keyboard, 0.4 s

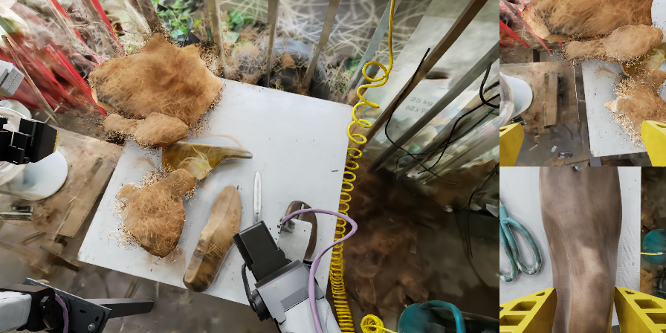R 81 678 60, 23 93 27, 95 -16 -27, 45. L -366 454 251, 16 87 46, 95 0 -31, 94. Camera 762, 0 93 38, 100 0 0

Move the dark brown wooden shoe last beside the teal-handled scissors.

R> d1 f1 x39
